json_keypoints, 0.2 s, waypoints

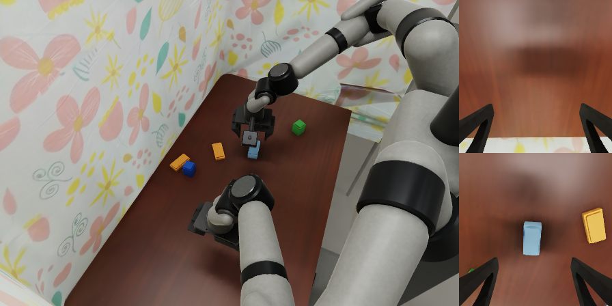R 372 -169 118, -1 0 -100, 96 27 -1, 76. L 302 189 170, -1 1 -100, -100 -2 1, 89. Camera 155 460 930, 25 -53 -81, -91 -43 0
{"right": {"points": [373.9, -168.5, 237.7, 326.0, -181.8, 118.4, 418.3, -155.6, 117.0]}, "left": {"points": [303.1, 187.2, 290.2, 247.2, 187.4, 170.8, 356.3, 189.9, 169.6]}}

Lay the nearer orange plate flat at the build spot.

{"right": {"points": [399.9, -155.9, 227.7, 355.8, -169.4, 107.9, 442.8, -142.6, 107.5]}}
